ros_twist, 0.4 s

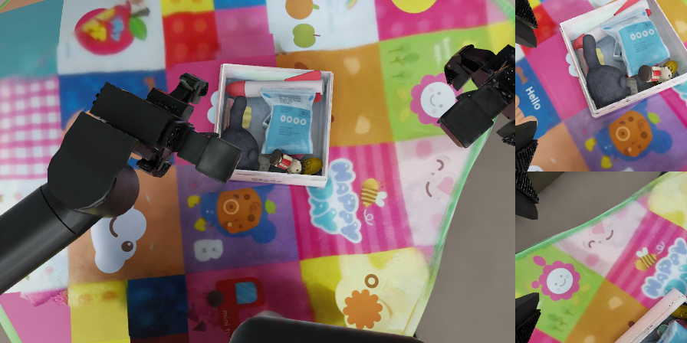R 427 -318 193, 2 -1 -100, 83 56 1, 82. L 460 125 158, 22 -16 -96, -80 54 -27, 81. Camera 160 43 1133, 22 -2 -98, -10 -99 0

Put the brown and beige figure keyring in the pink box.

right_twist: {linear: {x: 0.000, y: 0.000, z: 0.000}, angular: {x: 0.00, y: 0.00, z: 0.00}}
right_gripper: {position: 0.082}
left_twist: {linear: {x: 0.045, y: 0.117, z: 0.028}, angular: {x: 0.01, y: -0.01, z: 0.01}}
left_gripper: {position: 0.082}
